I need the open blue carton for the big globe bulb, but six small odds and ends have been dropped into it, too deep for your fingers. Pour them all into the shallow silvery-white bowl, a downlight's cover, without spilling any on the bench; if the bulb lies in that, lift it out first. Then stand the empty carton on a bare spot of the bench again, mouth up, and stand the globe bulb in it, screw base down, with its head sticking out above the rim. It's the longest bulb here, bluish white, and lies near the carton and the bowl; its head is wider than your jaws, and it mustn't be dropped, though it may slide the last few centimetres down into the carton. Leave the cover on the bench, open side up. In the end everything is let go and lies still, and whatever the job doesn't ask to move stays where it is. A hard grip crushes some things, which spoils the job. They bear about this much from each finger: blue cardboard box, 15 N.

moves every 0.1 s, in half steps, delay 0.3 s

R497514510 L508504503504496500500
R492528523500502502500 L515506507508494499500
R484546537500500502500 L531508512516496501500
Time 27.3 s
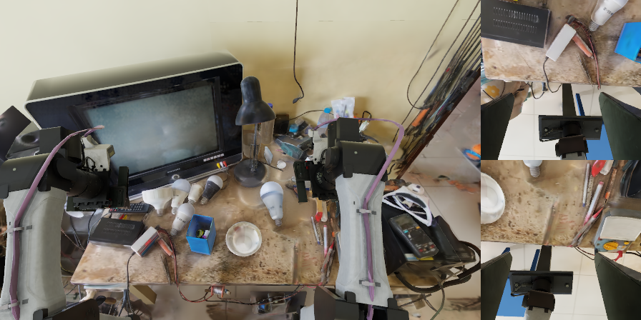C546 R549633339498589546600499506087 L412632333497587549600499507087

R479556544 L543504511526498502500
R477564546498498500500 L551502509530500504500
R484546531 L534498500522498502500
R484548531 L532502502520498503500
R483552539502500500500 L537506510524500502500
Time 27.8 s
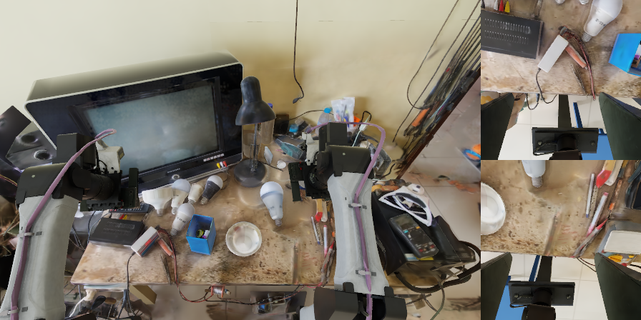C546 R547641345497588547600500507087 L417636337497583556600499506087

R477566544 L547510511526502502500
R482556531496500502500 L534504504522500502500
R482556529498500502500 L530504504522500501500
R480558537502498500500 L535506508526500502500
R475570542 L543510509528502502500
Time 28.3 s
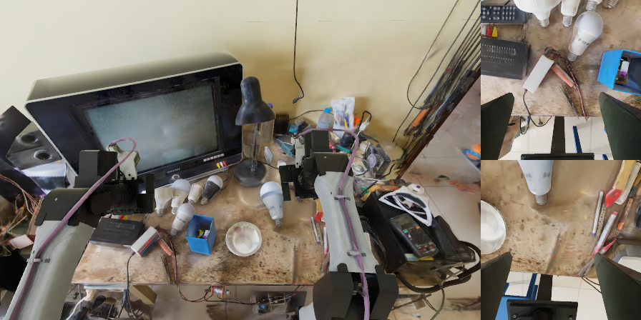C546 R543653353495588546600500509087 L426640340499573568600500502087

R480558529498498500500 L530506504522500501500
R482560527 L526506504522500501500
R480558533504500502500 L533506508526500500500
R475570540504498500500 L540510505528504500500
R480560525 L528506502520500501500
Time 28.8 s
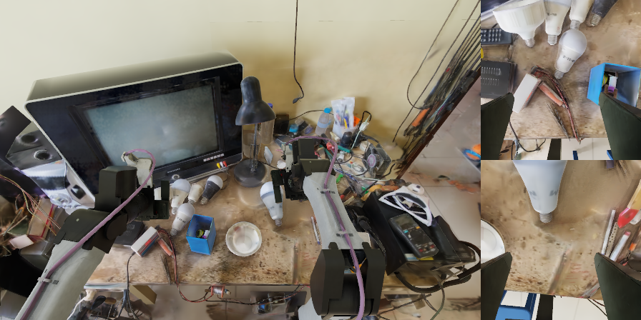C546 R539665361494588547599501512087 L435643342501562579600501498087

R480562523498498500500 L526508500520500501500
R478562532504498500500 L532508506526500500500
R474574536504498500500 L540514503528502500500
R477562522 L526510500522500501500
R487538509 L532518498524502498500
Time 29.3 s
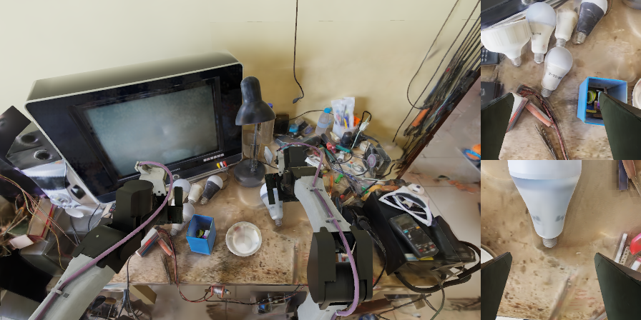C546 R535677368493586550599500514087 L444647345505549587600501493087

R494512504 L546520501530504496500
R498500506 L542522495524504498500
R498502504 L538534493520504499500
R496500504 L538534495522504497500
R498500504 L536536494518506499500
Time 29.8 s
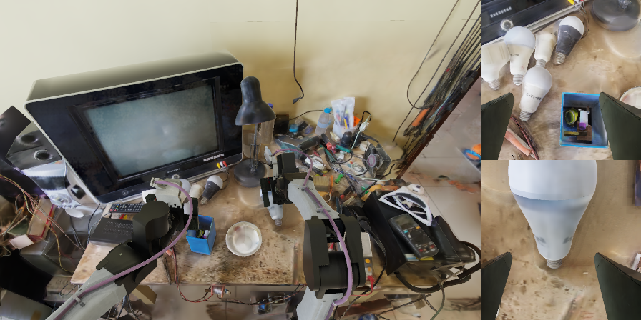C546 R532686371492586550599500515087 L453651346511532594599500488087

R498502504 L520546493508504503500
L508542495504500506500
L504534498
L502526500502500504500
L502520500
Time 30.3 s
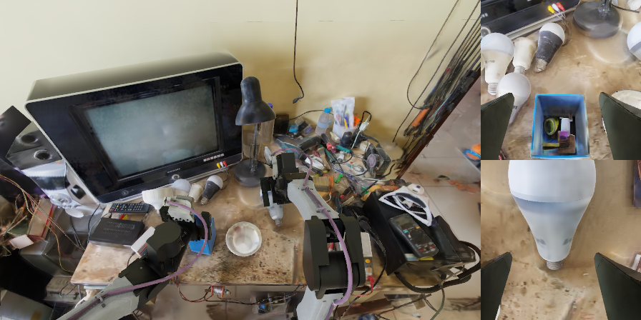C546 R532685372492586551599500515087 L463661345517519597598498483087

L502516500
L502514500
L502514498504502502500
L504512498
L504512498
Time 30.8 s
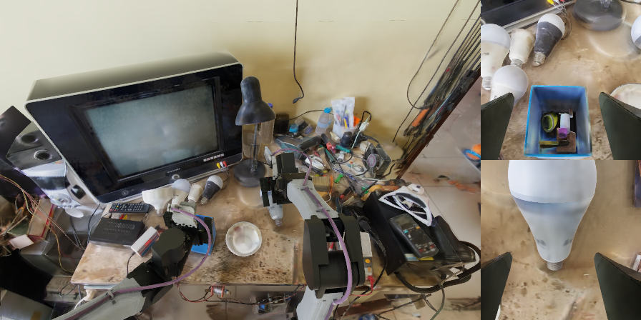C546 R532686372493586551599500515087 L463666345517519597599499483087

L504506500
hold
L502494500
L502494500
L502494500
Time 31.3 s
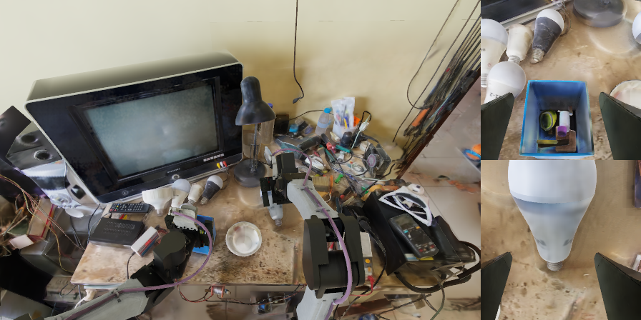C546 R532686372493586551599500515087 L463670345517518597598498483087

L502496500
L500498498
hold
hold
hold
hold
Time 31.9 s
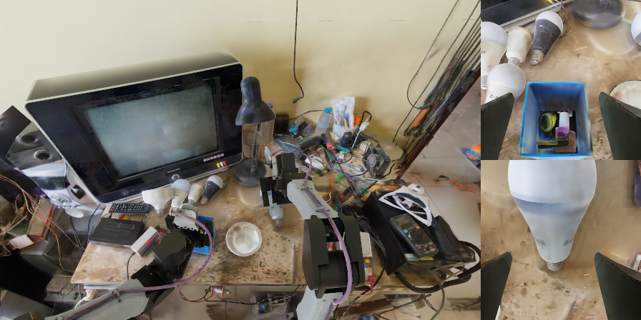C546 R532686372493586551599500515087 L464669345518517597598500482087

R500508502496498500500
R500518504490498499500
R499540510480500495500
R497546520474500494500
R496540526476498494500
R498534526480498495500
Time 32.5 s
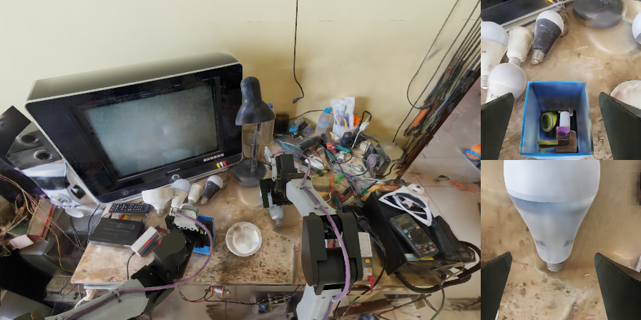C546 R532690371493589546599500515087 L464669345518517597598500482087

R500520524486500497500
R500514524490500497500
R499508520494500496500
R499504518494498498500
R499498514
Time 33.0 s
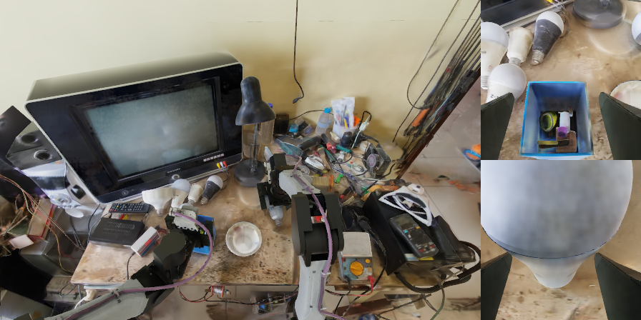C546 R532701373495596528599500515087 L464669345518517597598500482087

R499496514
R499492512
R499490512
R499490512
R499488512
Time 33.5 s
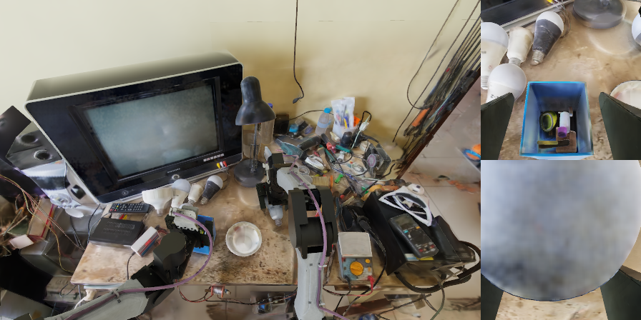C546 R531704374496597522599500515087 L464669345518517597598500482087

R499488512
R499488512
R501490508
R500496502
R500498500498500498460
R500500500498500498460
R500500502500500500460
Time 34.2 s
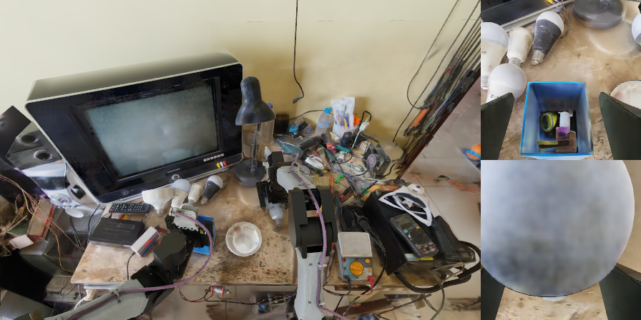C546 R531703376496597524599500515087 L464669345518517597598500482087

R500500502500500500460
R500500500500500500460
R500496500
R500494500
R500482500
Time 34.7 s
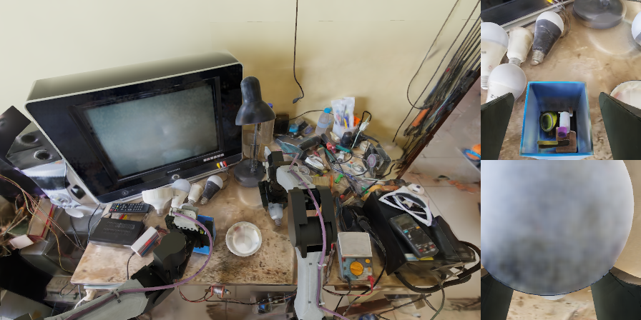C546 R531703375497597523599500515070 L464669345518517597598500482087

R500470500
R500448506
R499428510
R499440512508500501490
R499458512510500501490
R500472504506500502490
R500472504506500500490
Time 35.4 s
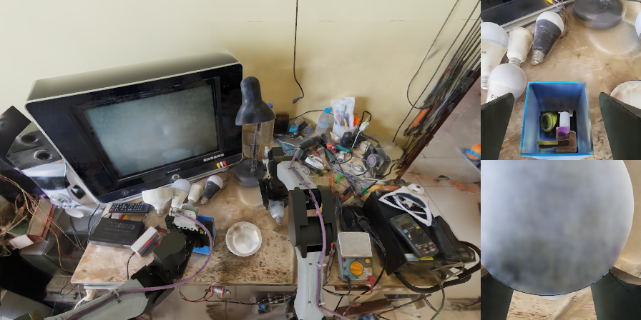C546 R531697375497598519599500515070 L464669345518517597598500482087

R500472504508500499490
R501472508508500499490
R500474506508500501490
R498474506508500501490
R500476504506500502490
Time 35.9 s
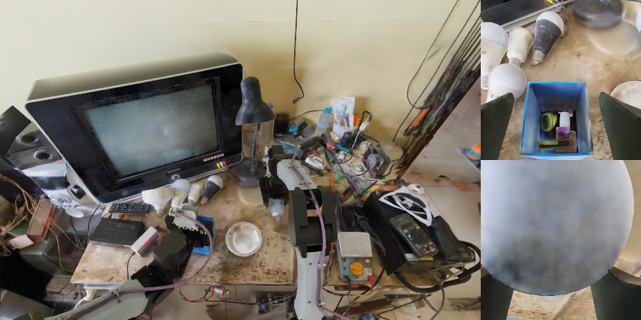C546 R531696375497598519599500515070 L464669345518517597598500482087

R500484504
R500494502
hold
hold
hold
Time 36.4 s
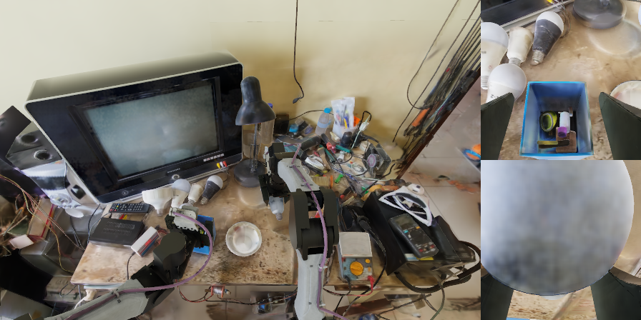C546 R531693376497597523599500515070 L464669345518517597598500482087

R494502502502498504490 L500506502
R488502505503498510490 L500510504
R481500521513496521490 L500526504
R476500536522494531490 L498544506
R475500538526494534490 L496560504494500504500
R484506529525494536490 L498564502492500505500
R488508525525494536490 L498558500494500504500
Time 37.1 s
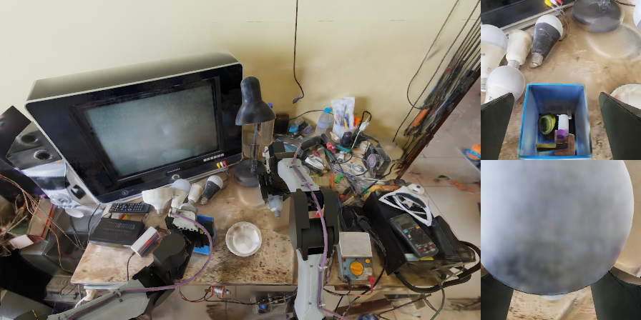C546 R530692378494596527599502516070 L464669345518515597598498482087

R485506521525492536490 L498550502
R485502515526490534490 L496542502
R483496513528488532490 L496536502
R484494507530488530490 L498528500
R486492503530488530490 L498522500
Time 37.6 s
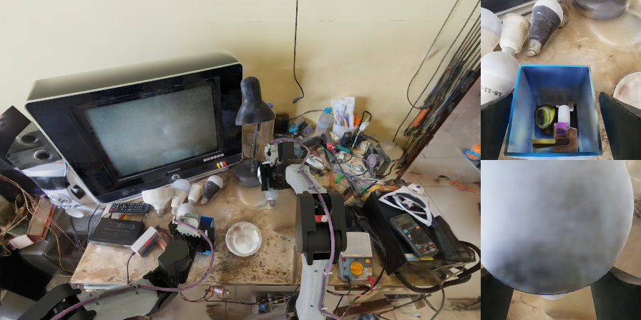C546 R527689392473580553596517522070 L464679345518516597598499482087

R488492495530486528490 L498516502498500502495
R487492491530486526490 L498512502498500502495
R487492485530484522490 L498510502496500502493
R487492483529484520490 L498510502496500502493
R489492479531482518490 L498508502498500502493
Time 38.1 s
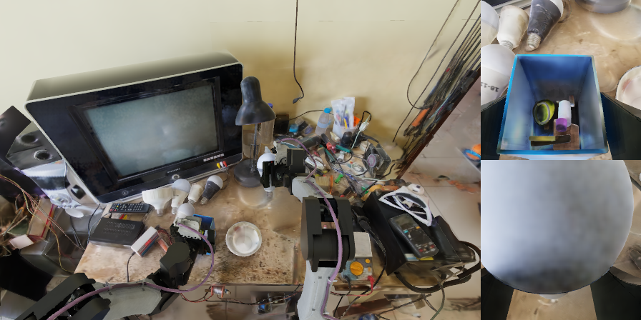C546 R525684399459555573591521535070 L464683345518516597598499482084

R490494475531482516490 L498508502498500502493
R492496470529482512490 L498506502498500502493
R492496468529482510490 L498500502500500500493
R496494468529484508490 L498492502500500500495
R500500468526484506490 L500486502500500500495
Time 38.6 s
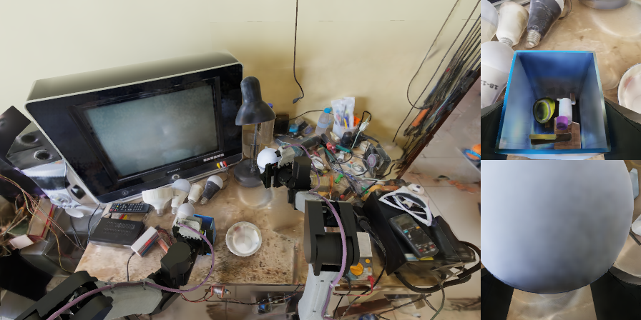C546 R524677401449528582586515548069 L464684345518517597598500482073

R504516472516488505490 L512460495497506490506
R504530476506492506490 L524436492495514478500
R503550480492496505490 L515420483493514460500
R503560484484498505490 L505404482496510446500
R505564488482498505490 L503408482492506440500
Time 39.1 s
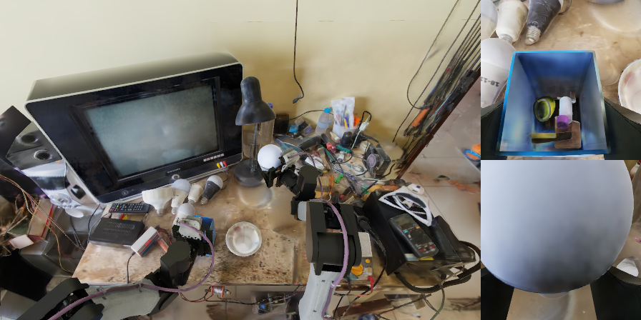C546 R524665399442499581581496558069 L463684343519522596598500481073

R505562488484498505490 L507420481486504441500
R505562488484498505490 L521434483476504445500
R507562489482500505490 L529440482473502450500
R505554492484500505490 L539438487471500454500
R502528494492500503490 L543438489469498456500
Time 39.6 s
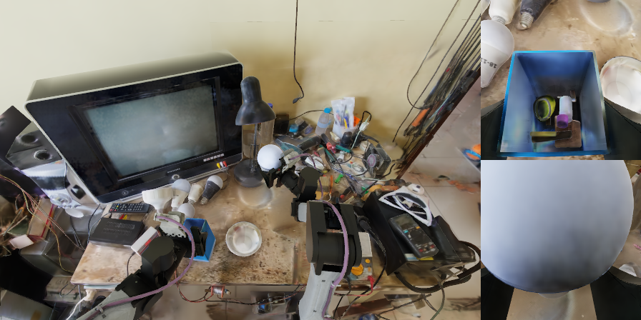C546 R523665398440497580580495560069 L460677337526531591595475481073

R500510496 L552442492467496462500
L558452494464496466500
L566460494460496473500
L574462493460496475500
L578466495463496480500
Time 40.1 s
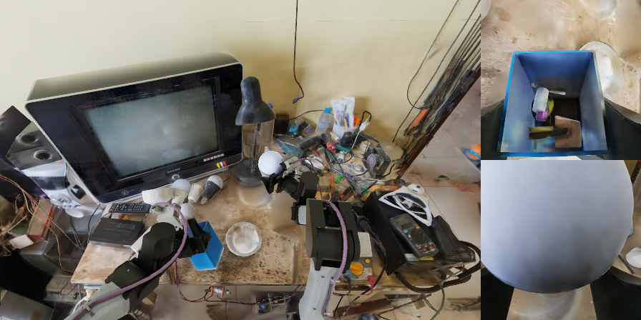C546 R524672397440501580580501560069 L464674333532549581589454493073

L574470499467494484500
L566474502475494486500
L556474502481496489500
L546476503487498493500
L540476503492500497500
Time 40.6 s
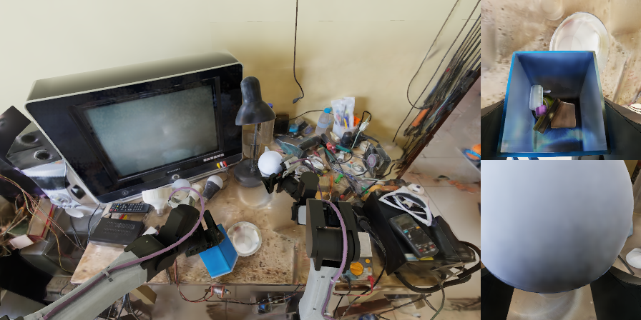C546 R524672397440501580580501560069 L475675330533571563585449512073

L536478504494500496500
L532478504496500496500
L532478506496500498500
L532478504496502498500
L530478506496502498500
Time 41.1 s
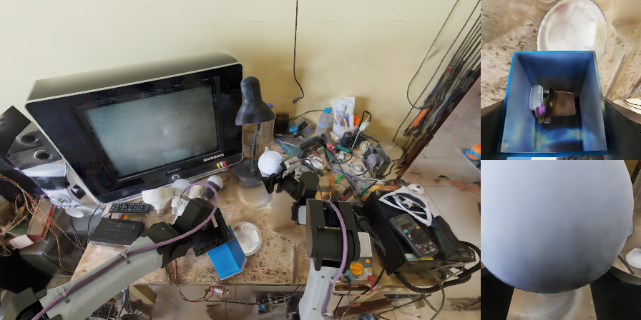C546 R524672397440501580580501560069 L483676329532579552585452520073

L524478504
L520476505502502494500
L516474503504502494500
L516474503506500494500
L514474505506500494500
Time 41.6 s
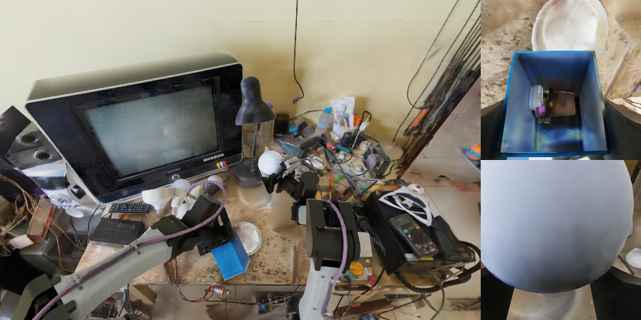C546 R524672397440501580580501560069 L485677329530582548587455522073

L514474505506500496500
L512476505506500496500
L508482503
L502492502
L500494502
L500496502
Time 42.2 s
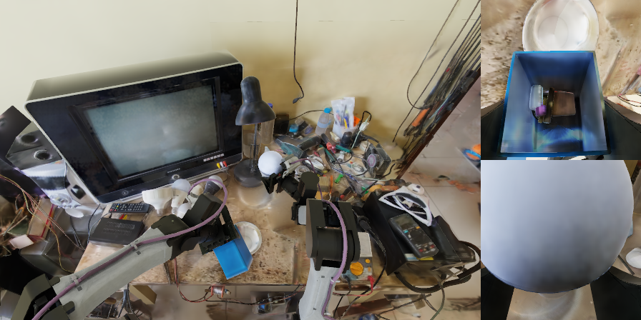C546 R524672397440501580580501560069 L487675330533581549586453521073

hold
hold
hold
hold
hold
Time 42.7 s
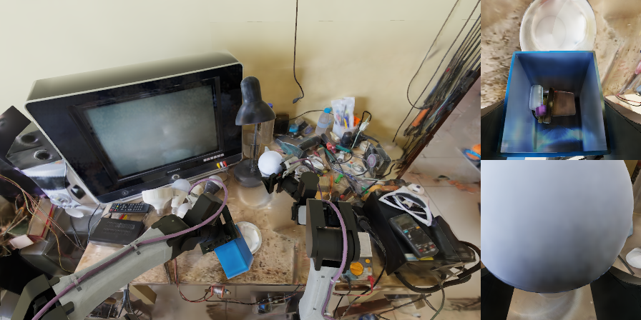C546 R524672397440501580580501560069 L488674330533581549586453521073

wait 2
L506500498494498498500
L514502497488496499500
L536516494476496504500
L555536488462496509500
L569554485453498513500
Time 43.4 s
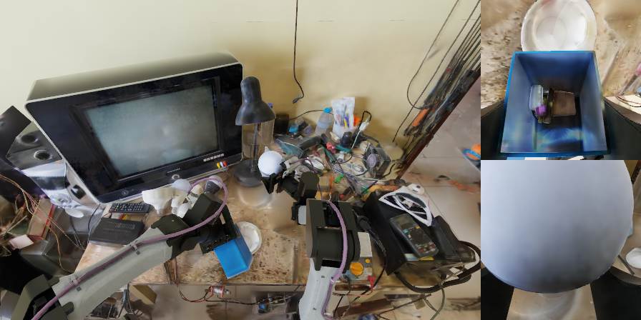C546 R524672397440501580580501560069 L488674330532581549586453521073

L571556485451498513500
L573552487451496511500
L571552489449496512500
L561548490448494508500
L553546490446494504500
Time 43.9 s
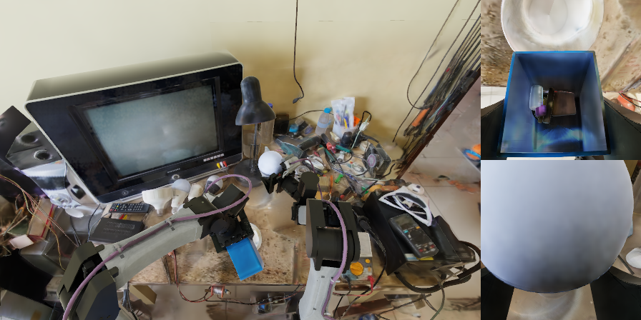C546 R524672397440501580580501560069 L497678328523592531589467532073

L533530490446492500500
L522516495444488496500
L510508501443486490500
L509506509445484486500
L507508508447484482500
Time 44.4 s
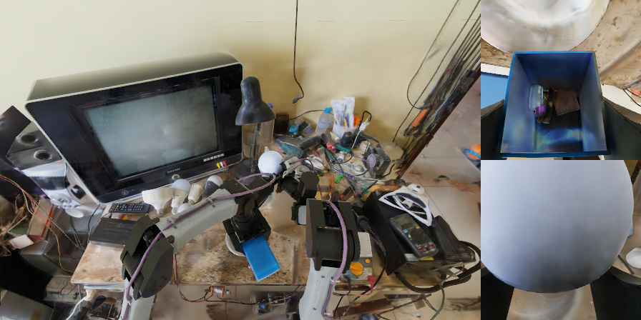C546 R524672397440501580580501560069 L508684327514599498590488542073

L508508505446486478500
L506506506450486473500
L505506508452488469500
L502504506454488469500
L504504506456488467500
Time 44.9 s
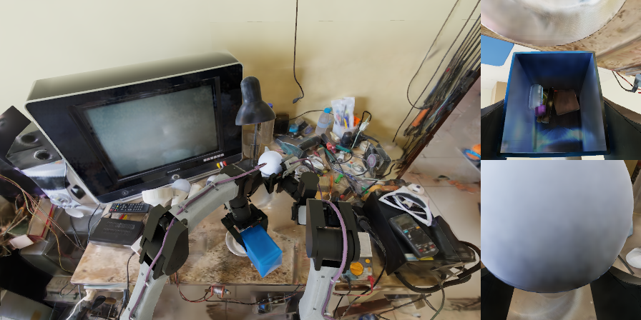C546 R524672397440501580580501560069 L508682329521594473584496554073

L505504508458488467500
L505502508458486465500
L503502510458486465500
L501502512457484463500
L497508510462486469500
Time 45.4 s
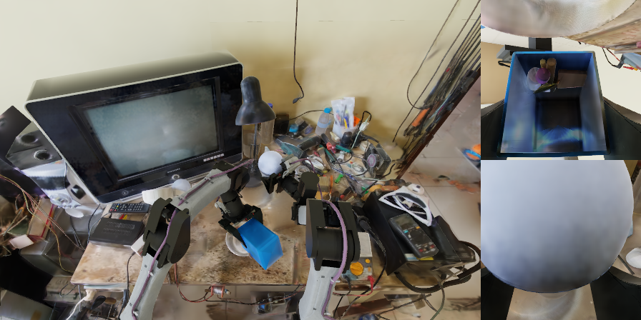C546 R524672397440501580580501560069 L508681332540580455578496562073

L495510510466486474500
L490514507467486480500
L490516505471488486500
L492520501475492490500
L494522496480494493500
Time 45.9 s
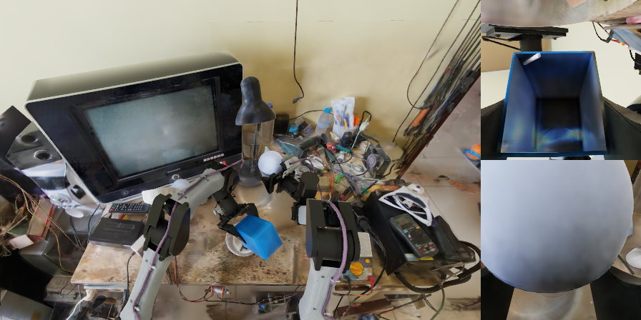C546 R524672397440501580580501560069 L507680335555564446572495569073

L496524496482494495500
L494524496482494497500
L494524496482494497500
L496520498486496497500
L498512500490498499500
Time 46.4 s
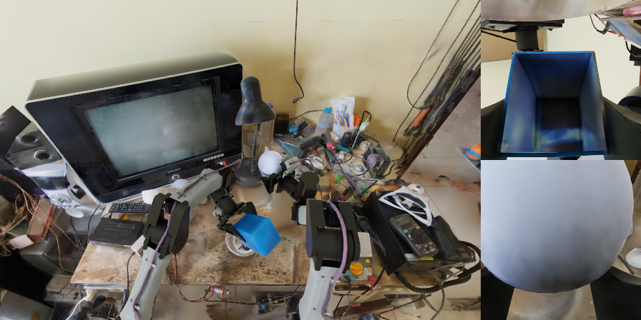C546 R524672397440501580580501560069 L507679335559559445571495571073

L498504500
hold
hold
hold
hold
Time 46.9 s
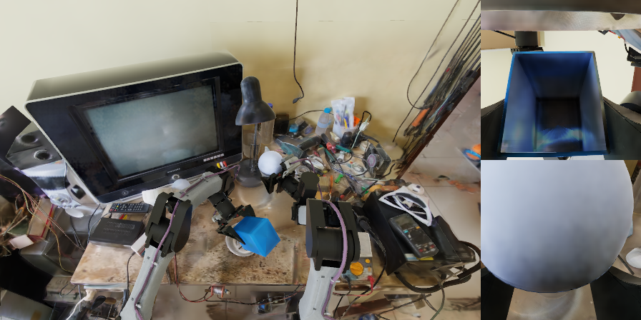C546 R524672397440501580580501560069 L506682335561554442569500572073

hold
L494502500506502504500
L488506501513504507500
L474500504527506510500
L464492506541508513500
L457472509553510512500
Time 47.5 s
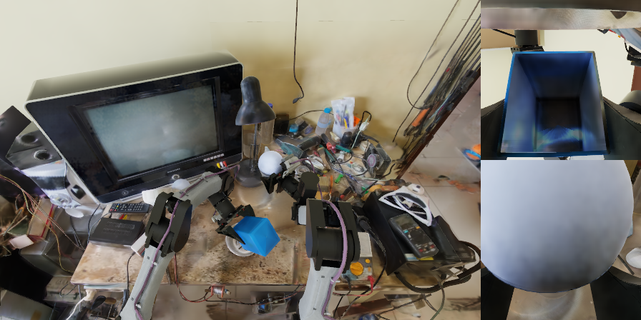C546 R524672397440501580580501560069 L506682335561554442569500572073

L455454511561510510500
L455454511561510510500
L453464511559510512500
L451474511559510514500
L451478513559510516500
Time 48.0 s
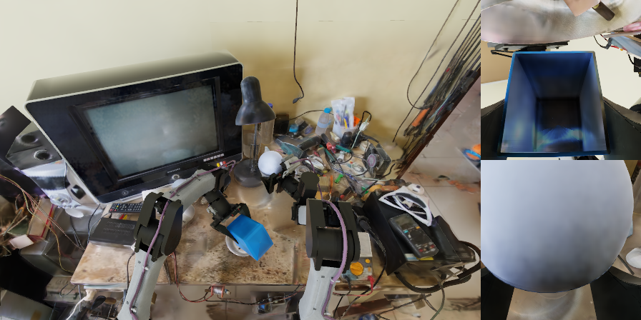C546 R524672397440501580580501560069 L500682337555570454572487568073

L451476513559508516500
L451474517559508516500
L449474517559508516500
L449476517559508518500
L449476517559508518500
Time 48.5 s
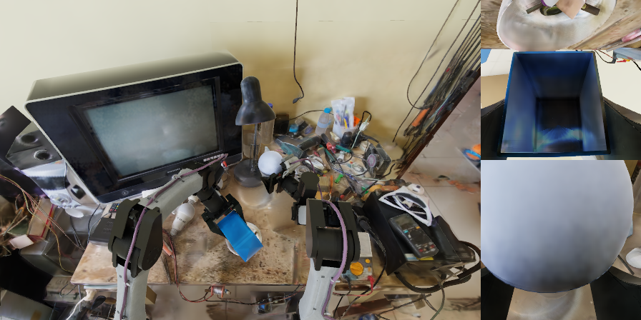C546 R524672397440501580580501560069 L494679339550583476577471557073

L449476519559506518500
L449476519559506520500
L449476519559506520500
L449476519560506522500
L451474519560506522500
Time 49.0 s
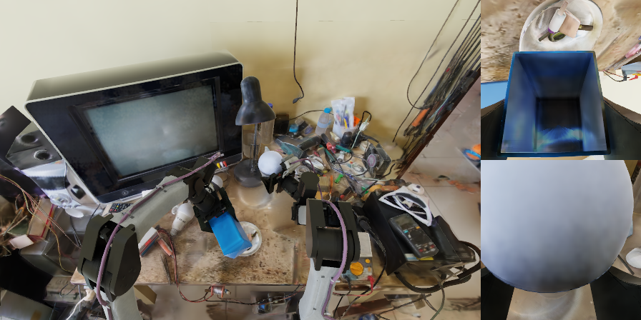C546 R524672397440501580580501560069 L486676342543590506582458539073

L451474519560506522500
L453474517558506522500
L453476517558504524500
L455476517558504526500
L457476515558504526500
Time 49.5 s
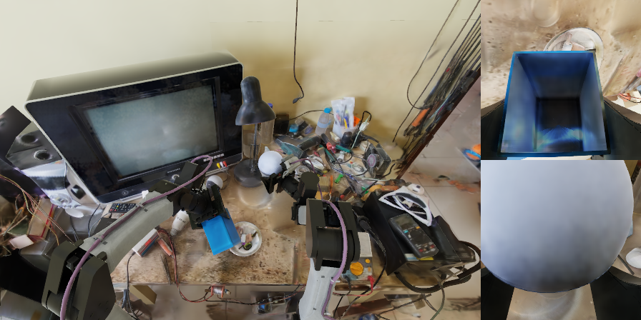C546 R524672397440501580580501560069 L478674346537586536587454519073

L459474513556504526500
L459476511556502528500
L461476511556502528500
L462480509554502530500
L460482509554500530500
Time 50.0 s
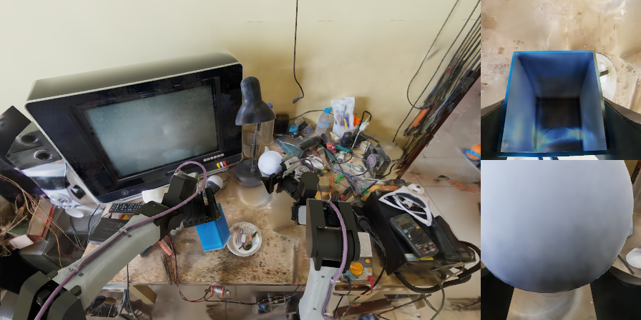C546 R524672397440501580580501560069 L471672349531572562592461500073

L464488506554498532500
L464492502552498533500
L466500498550498533500
L466504496548496535500
L475516490546496529500
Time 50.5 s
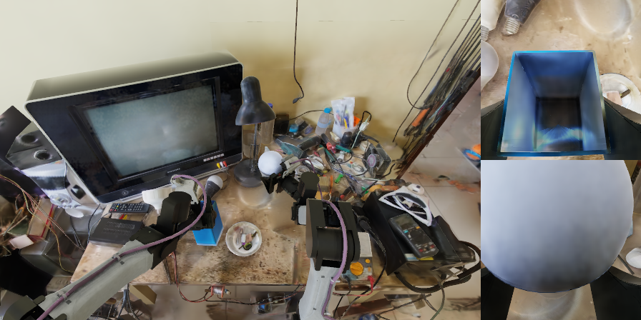C546 R524672397440501580580501560069 L467671351526550583596477484073

L483526485542496523500
L485540485527496516500
L487556487513494511500
L489548491505494508500
L492534495502494506500
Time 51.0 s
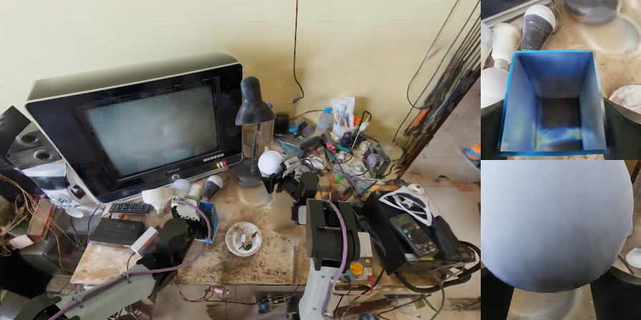C546 R524672397440501580580501560069 L465674351524523594597495477073

L492518497504494502500
L494510496506494502500
L494508496504494502500
L494504496504494502500
L494504494
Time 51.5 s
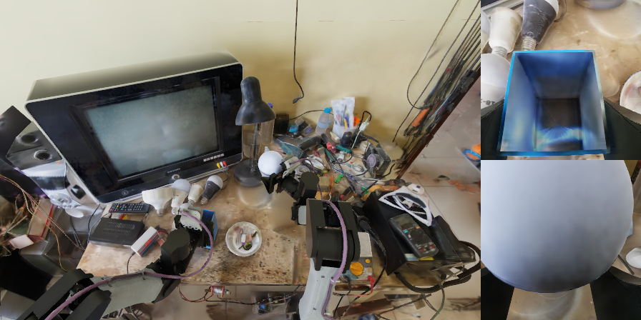C546 R524672397440501580580501560069 L465683350523522595597499477073

L493504492
L493502492
L491502493
L491502493
L493502492
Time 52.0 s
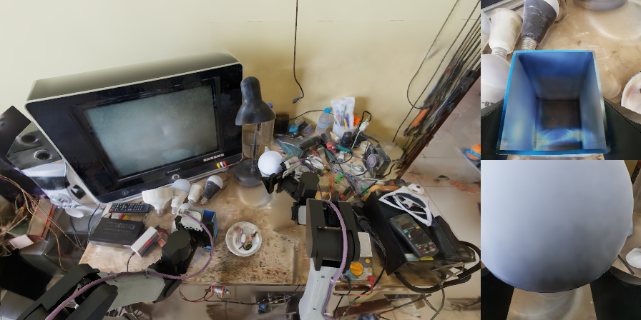C546 R524672397440501580580501560069 L465684351522520595597500477073

L494502494500498500514
L494502496500498500514
L498498500500500498510
L502488504
L502488504
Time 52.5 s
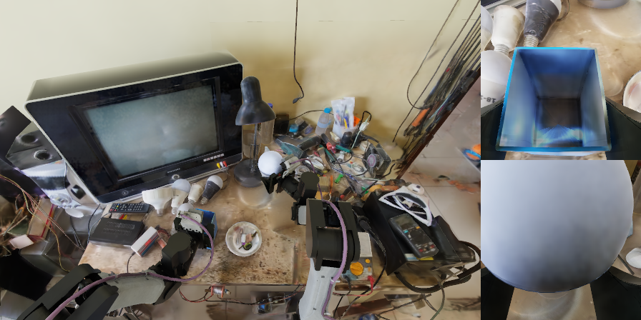C546 R524672397440501580580501560069 L464685350521521596598501479081

L502488506
R492494497500502500490 L504480506
R483488493500506500490 L506476504
R458478479 L504456506
R436460468 L507438508506500496500
